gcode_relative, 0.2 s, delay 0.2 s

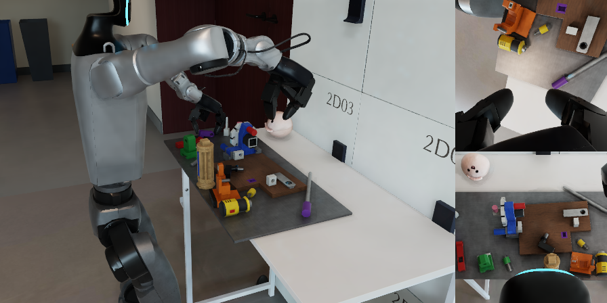R 331 -163 221, -23 -7 -97, 93 26 -24, 33, tips -16 63 128, -16 105 125, -50 44 59. L 320 291 24, -19 -26 -95, 97 7 -22, 55, tips 13 50 125, 15 115 132, 46 41 54. Camera -90 -920 514, 34 85 -40, 93 -37 1

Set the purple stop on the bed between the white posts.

T1 G91 G1 X0.0 Y0.0 Z0.0 A0.0 B0.0 C0.0 S40.2
T2 G91 G1 X0.4 Y-0.2 Z0.6 A0.0 B0.0 C-0.2 S3.8
T2 M100 (thumb) -0.3 1.0 -0.1
T2 M100 (index) -0.2 -1.0 -0.1
